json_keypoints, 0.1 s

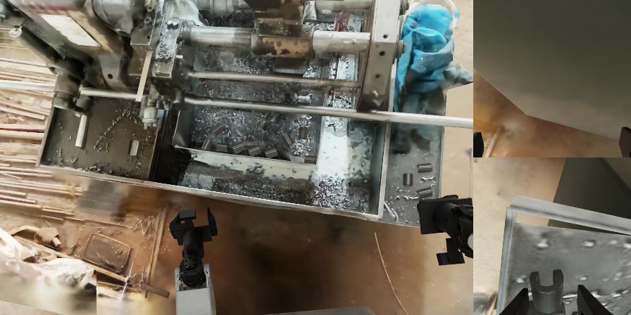R 524 -319 -10, 30 6 -95, 3 100 7, 32. L 603 295 -204, 78 11 -61, 1 -99 -16, 89. Base. Camera 496 -53 882, 23 17 -96, -12 -97 -20
{"right": {"points": [488.2, -326.6, 104.5, 523.8, -345.1, -11.6, 525.2, -293.5, -7.8]}, "left": {"points": [509.0, 282.6, -130.0, 603.2, 241.5, -212.6, 602.4, 349.2, -195.0]}, "base": [0.0, 0.0, 0.000]}

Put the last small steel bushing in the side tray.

{"right": {"points": [490.8, -322.3, 138.0, 526.7, -340.9, 21.9, 528.0, -288.0, 26.0]}, "left": {"points": [509.0, 282.7, -130.0, 603.1, 241.6, -212.6, 602.4, 349.3, -195.0]}, "base": [0.0, 0.0, 0.001]}
